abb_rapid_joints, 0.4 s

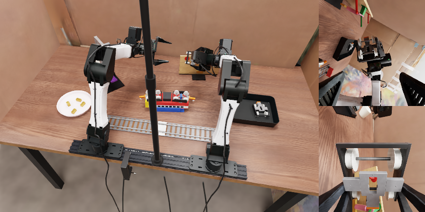R joints 1 111 82 -10 -52 -88, 499 -112 200, 48 79 -38, 64 -3 77, 64. L joints -10 113 84 3 67 -92, 466 21 248, 21 -96 -17, 47 -5 88, 85. Camera -472 -96 919, 65 11 -75, 17 -99 0
T_ROB_R: MoveAbsJ [0.7,111.2,81.5,-10.0,-52.1,-88.4], vmax, fine, tool0;
T_ROB_R: g_MoveTo 64.3;
T_ROB_L: MoveAbsJ [-9.9,113.3,84.4,2.5,66.5,-91.7], vmax, fine, tool0;
T_ROB_L: g_MoveTo 85.3;

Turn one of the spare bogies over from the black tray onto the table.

T_ROB_R: MoveAbsJ [2.5,113.8,85.2,-5.2,-56.5,-87.2], vmax, fine, tool0;
T_ROB_R: g_MoveTo 23.2;
T_ROB_L: MoveAbsJ [-11.9,116.2,87.5,6.0,63.8,-100.7], vmax, fine, tool0;
T_ROB_L: g_MoveTo 84.1;
